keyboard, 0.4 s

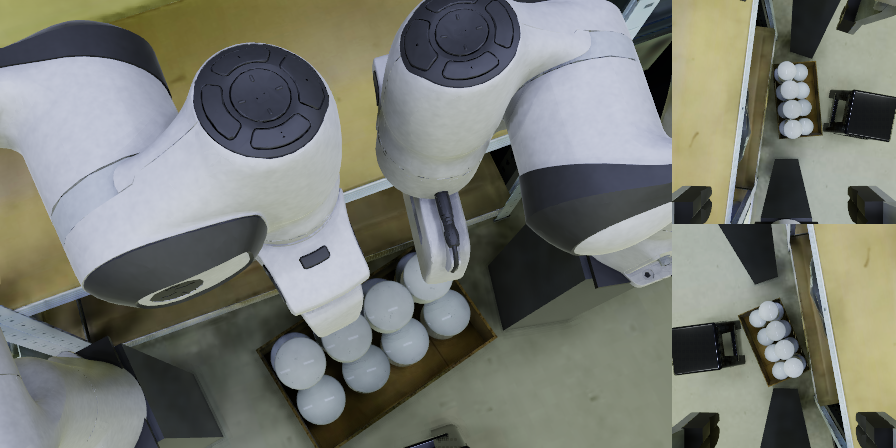R 79 639 229, 1 100 0, -18 1 98, 78. L -45 600 173, -2 100 2, 47 3 -88, 78. Camera 1409, 0 95 30, 100 0 0

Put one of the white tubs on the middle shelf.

R> d5 f57 s2 e3 l2 L> a33 r29 s24
